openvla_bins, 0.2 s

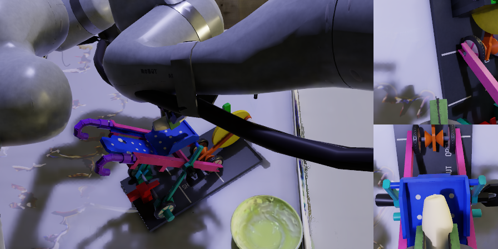R -33 -12 784, 13 60 79, 53 63 -57, 22. L -65 -74 974, 47 78 42, 34 28 -90, 1. Camera 846, -9 -62 -78

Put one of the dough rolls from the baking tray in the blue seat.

128 136 136 130 127 126 64 128 128 128 128 128 128 0
